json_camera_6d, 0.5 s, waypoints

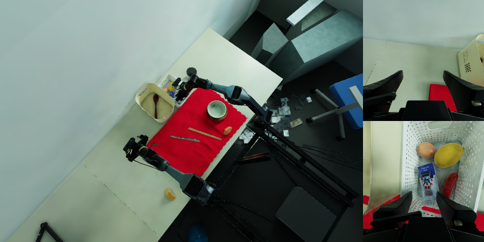R -11 -167 1381, -37 31 88, 55 -68 48, 59. L -279 140 1175, -57 -16 81, 54 -81 22, 100. Camera 1376, 1 -25 -97
{"right": {"position": [-0.011, -0.167, 1.381], "rotation": [-0.745, -0.662, -0.081, 0.554, -0.682, 0.477], "gripper": 0.059}, "left": {"position": [-0.279, 0.140, 1.175], "rotation": [-0.619, -0.562, -0.548, 0.542, -0.811, 0.220], "gripper": 0.100}}

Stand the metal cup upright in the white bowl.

{"right": {"position": [0.020, -0.233, 1.326], "rotation": [-0.747, -0.630, -0.215, 0.504, -0.746, 0.435], "gripper": 0.063}, "left": {"position": [-0.279, 0.141, 1.176], "rotation": [-0.616, -0.567, -0.547, 0.546, -0.808, 0.223], "gripper": 0.100}}
